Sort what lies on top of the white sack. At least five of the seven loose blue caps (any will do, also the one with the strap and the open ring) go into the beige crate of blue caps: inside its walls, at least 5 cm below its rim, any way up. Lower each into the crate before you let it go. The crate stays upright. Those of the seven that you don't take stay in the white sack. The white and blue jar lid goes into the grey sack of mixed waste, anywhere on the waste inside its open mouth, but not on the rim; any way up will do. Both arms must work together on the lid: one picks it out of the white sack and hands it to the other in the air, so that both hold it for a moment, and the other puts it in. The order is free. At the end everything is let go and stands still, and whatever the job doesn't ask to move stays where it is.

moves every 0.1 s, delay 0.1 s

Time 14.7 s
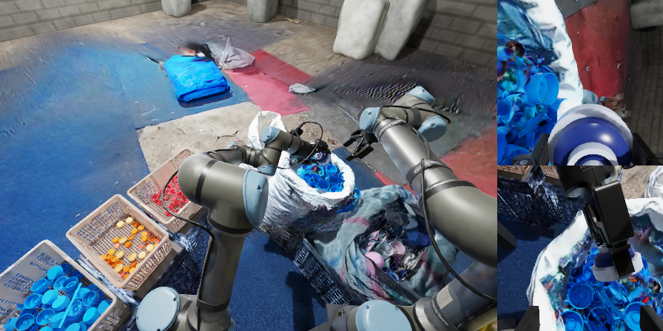C548 R601662411446584502515508598088 L592679422588546510545411505072

R493517529506480510500 L504501496500500490490
R496511518504487507500 L501502498499500496490
R497508513503491504500 L500503499
R499504505501496502500 L499502500
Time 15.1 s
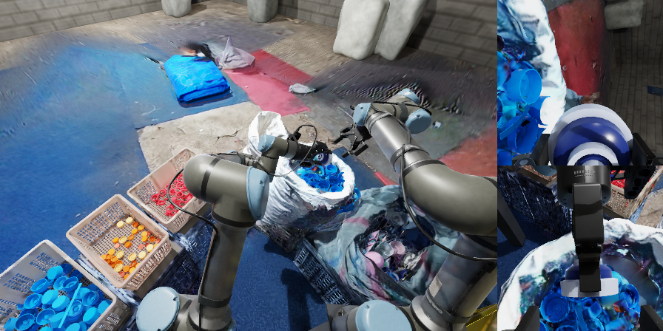C548 R599667421437577493491501600088 L593679421593535510534406504072

R500502503
hold
hold
hold
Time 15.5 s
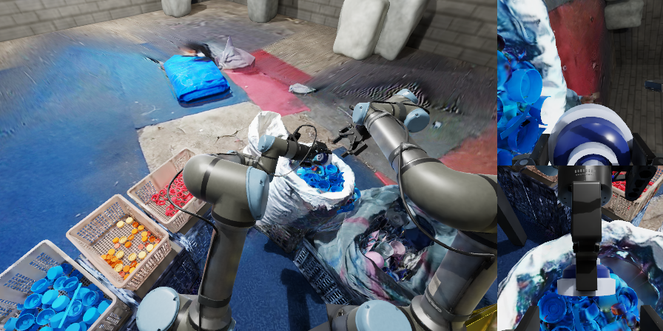C548 R599668422436577492488501599088 L593679421593535510534406504072

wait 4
R496506499
R492512498
R486521497
R482523497
R480524497
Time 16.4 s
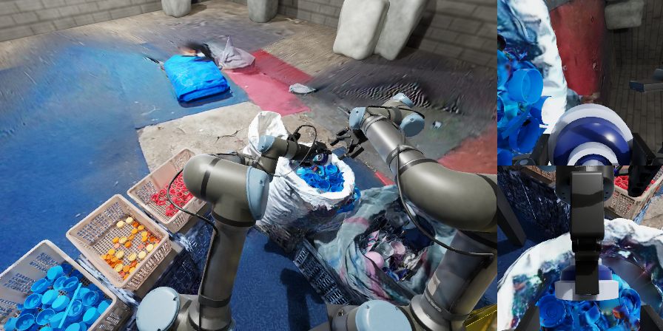C548 R597672421436576492488501599088 L593679421593535510534406504072

R479523497
R484516497
R488512498
R495504499501501500460
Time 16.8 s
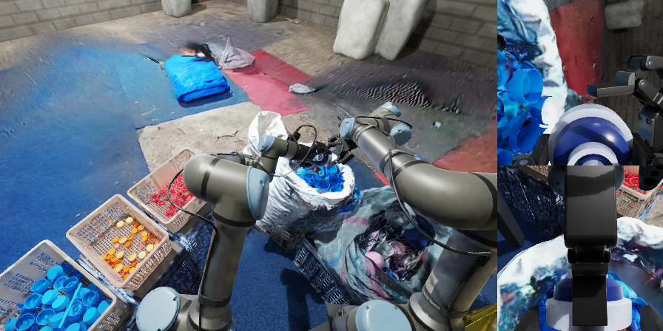C548 R590681420436576492488501599088 L593679421593535510534406504072

R497501499501500500460
R499499499500500500460
R500499500500500500460
R499499500500500500460
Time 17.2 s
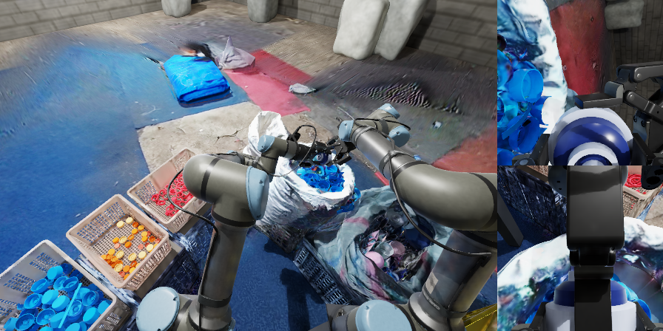C548 R589682420436576492489500599071 L593679421593535510534406504072

R499499500500500500460
hold
hold
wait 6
L501500500501500500516
